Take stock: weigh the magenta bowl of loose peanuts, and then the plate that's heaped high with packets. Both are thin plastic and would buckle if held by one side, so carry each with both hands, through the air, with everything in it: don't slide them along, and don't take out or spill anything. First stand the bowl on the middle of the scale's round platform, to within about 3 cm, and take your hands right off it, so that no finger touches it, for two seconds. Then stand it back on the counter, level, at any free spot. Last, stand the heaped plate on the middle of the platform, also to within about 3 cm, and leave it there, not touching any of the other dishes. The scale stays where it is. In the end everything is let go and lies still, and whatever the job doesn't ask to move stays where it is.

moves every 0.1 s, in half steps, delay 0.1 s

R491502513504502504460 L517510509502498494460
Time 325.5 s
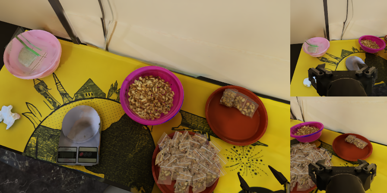C571 R584658245483560578598502519102e568615101 L388621260541559569588494452102e379585120

R482504523507504508460 L533518518505496488460
R472508534509504511460e507510510 L552528524505496484460e498490500
R467508541511504513478e515508511 L558530528505496482478e490478503
R467512535509504513490 L558532522501498484490
R467510539509504515500 L558530526501496484500
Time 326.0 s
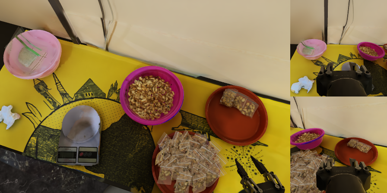C571 R578659252481553583598509516052e568618103 L397626266545551573589485456052e379585121

R465508545509506517500e510524521 L561526532503494484500e481494517
R465508547509506517500e518520521 L562526529501496484500e476484522
R461510545507504517500 L562532525497496484500
R463508547505504518500 L563528531499494482500
R463506547505504520500e510528531 L565524531499496482500
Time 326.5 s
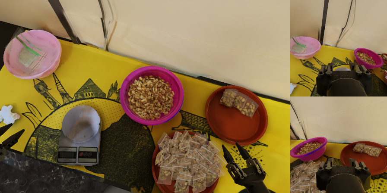C571 R569660264478543588597522513051e568625109 L411634274547544576588472462051e374586126

R465506547505504520500e518524531 L563524531497496484500e469504542
R463508547503504518500 L563524533495494484500e466502549
R464504549504504520500 L562526529493496484500
R464502549502502520500e515528541 L563524531495496484500
R468504549500502520500e529524542 L561524534495494484500
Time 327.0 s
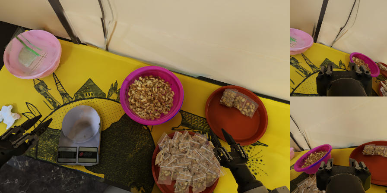C571 R560661276475535590591539510051e568634119 L427641283549540577585457468051e368591138

R468504549499500518500 L559524532493494484500
R468502549497500518500 L557524534491494485500
R468500551498500520500e518526551 L557524534491494485500
R470498552498500520500e530520550 L557524534491494487500
R472502550495498516500 L557526534491494487500
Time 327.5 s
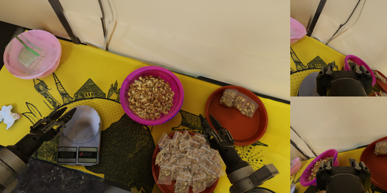C571 R552661289470531590583556508051e572641131 L442647291550539577579443477051e364599153

R470498550493498517500 L557524534491494485500
R472496552493498519500e522518558 L555526534489494485500
R472494554493498519500e539512561 L555524536489494487500
R476500552493496515500 L557524536489494487500
R474496550493494515500 L557524534489494485500
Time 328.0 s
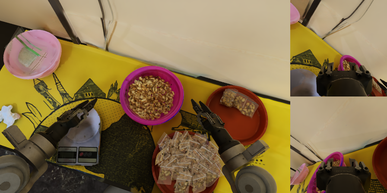C571 R545660302463531587572569506051e577645145 L457653300551540576572432488051e366611168

R488500531495498508500e531500540 L532514522495496490500
R492496527496498506500e547490535 L525512518495498492500
R488504523494494506500 L530516522493496492500
R488498525494496506500 L532516520493496492500
R494500521494498504500e536490531 L527512514495498492500
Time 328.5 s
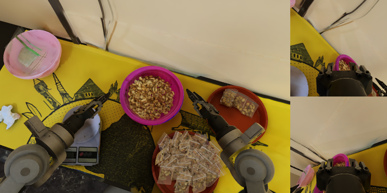C571 R541659310457532584566575505051e583646156 L466657306551540576566425495051e374623175

R491498519496498504500e550482526 L521510512496498494500
R499504510 L511508507
R496504506498498502500 L509506507498500498500
R497502508e537482515 L511506507498500496500
R497500508e548476518 L511506507
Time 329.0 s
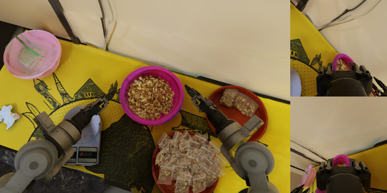C571 R539658313455532583563578504051e589644162 L470659309552540575563422498051e378628178

R498504506498498500500 L508506505498498498500
R496504504 L508506505
R498502506498498502500e527484516 L508504505498500498500
R496502506e533480518 L506504506
R500504506 L504504504498498498500
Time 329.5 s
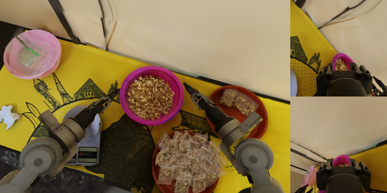C571 R539658315453532582561579504051e596641165 L473660310553540575561421499051e380630179

L504504502
hold
hold
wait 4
R500516498 L502516500
R498532498 L506534500
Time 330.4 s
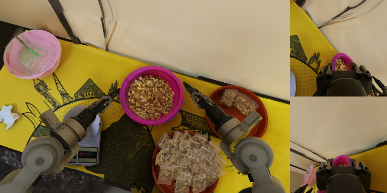C571 R539658315453532582561579504051e598639166 L473661310552540575561420501051e381631179

R492544497 L512542497
R486542495e502500502 L514540497
R486534495e504498504 L512532499
R492520497 L506518500
R492512499 L506512502
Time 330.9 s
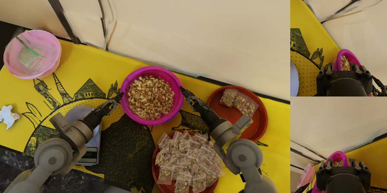C571 R537667315453533582561579504051e598640166 L476669310552541575561420501051e384634179

R488512501 L510512501
R486512499 L512512499
R490508499 L508510499
R492506499 L508506501
R490508499 L506506502
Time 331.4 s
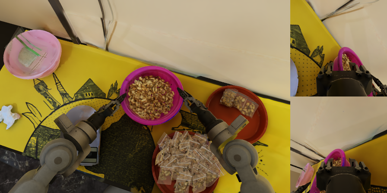C571 R535670315453533582562579504051e597640167 L478672310552541575561420501051e386635179

R490508499 L508506499
R490506499 L508506499
R492504501 L506504502
R494502500
hold
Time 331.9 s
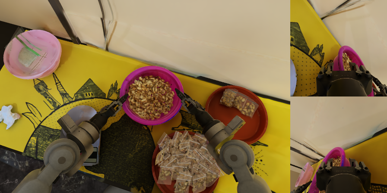C571 R533672315453533582561579504051e596641167 L480674310552541575561420501051e388636179

hold
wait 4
R500500500498500500460 L500500500502500500460
R500500500498500500460 L500500500502500500460
R500498500500500500461 L500502498498500500461
R500498500500500500480 L500502498498500500480
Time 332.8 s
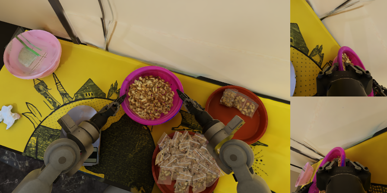C571 R533672315453533582562579503015e595641167 L480673310552540575561420500015e388636179

R498498498500500500492 L502500498500502500491
R498498498500500500492 L502500498500502500491
R498498500500500500492 L502500498500502500491
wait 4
R498486498 L500488498
R498474498 L498474498
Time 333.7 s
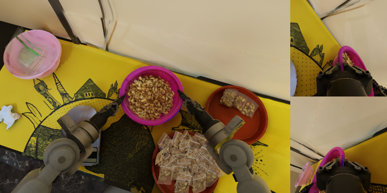C571 R533672315453534582562579503009e595641167 L480673310553541575561420500010e387636179

R479454494500498502492 L481452493502498500491
R463442489502496502492 L465440487
R439436485502492500492 L444434474502492500491
R422438482502490500492 L427434467502488500491
R418438482502488502492 L425434466504488500491
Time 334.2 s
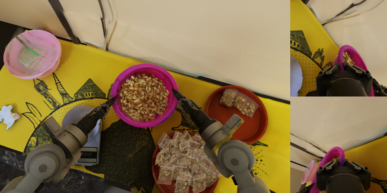C571 R524661312451534580562579504009e595642167 L471663305550541576561420503010e381630174

R422442482502490502492 L429436467504490500491
R441452484502492500492 L444448476504492500491
R453462488e505498520 L457456485504494500491
R473478494e511494513 L475472494
R490490497 L492484501
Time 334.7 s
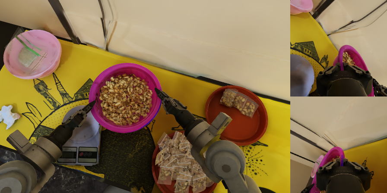C571 R509650308446534577561579509009e592643172 L456653298545541579560420507010e373619162

L500492502
L500492504
L498492504
L498492504
L498492504
L498494502
L500494502
L500496502
hold
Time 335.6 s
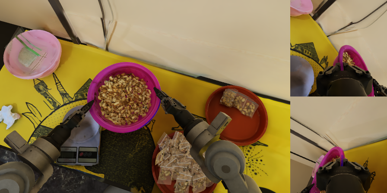C571 R508649308446533577561579509009e592643172 L456651298545540580560420506010e372618160

hold
R485504493 L486500495
R471506490 L473502490
R451510486500496500492 L454508477498496500491
R438514481500492500492 L441512468498494500491
R436514481498492500492 L439512468500494500491
R435512485498492500492 L439512468500492500491
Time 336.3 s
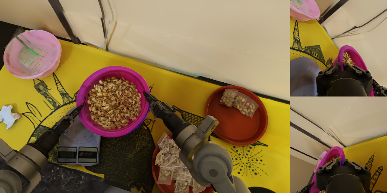C571 R498650305443533575561579512009e589645173 L445652293542540581560420508010e371612152

R433514485500492500492 L437514465498490500491
R431514483500492500492 L437516463498492500491
R453510490 L458510475
R453510490500494500492 L458512475498494500491
R441512486500492500492e481506519 L445514468498492500491
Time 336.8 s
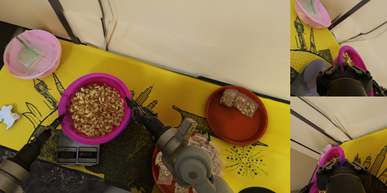C571 R483652301438533571559579516009e583648176 L431654286537540584559420512010e373604139

R431514483498492500492 L437516463498492500491
R453510490 L458512475
R457512491500496500492 L460516477498496500491
R453514490500494500492 L458518475498494500491
R453516488500494500492 L458520473498494500491
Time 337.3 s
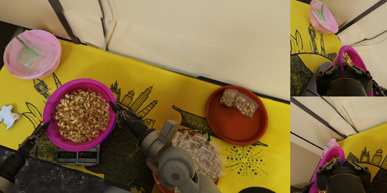C571 R469655297434533567558579519009e578649179 L418656280532540586559421515010e377599129

R469510492 L473514482
R480518496e501498512 L483522489
R486524497e505496512 L487526491
R490526497 L491528491
R492520499 L493524492
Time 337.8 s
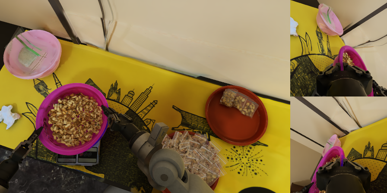C571 R463659295432532566558579520009e576649181 L412660277530540587559421516010e379598126

R494516500 L496520494
R496512500 L498516494
R498512500 L500514496
R500512502e509496511 L500516496
R500512502e511494513 L500516496
